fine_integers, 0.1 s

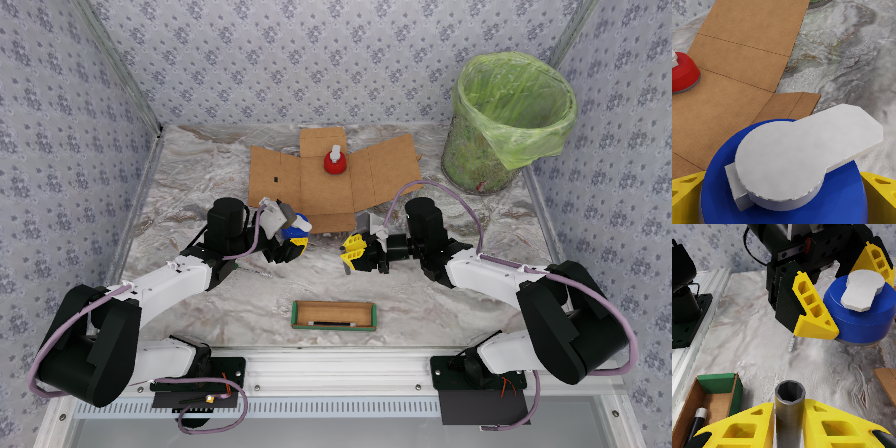R 226 -22 146, 3 96 -28, 99 -6 -10, 13. L 299 97 124, 49 -76 -43, -85 -52 -5, 70. Camera -112 -1 853, 50 0 -87, 0 -100 -1
22614,-2193,14562,-14909,-13060,-10164,1283,29944,9737,12430,19963,-11685,12960,6985

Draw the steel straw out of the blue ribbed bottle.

24519,-1348,15575,-15699,-12266,-12240,0,32782,8139,11740,20921,-10521,12334,5864
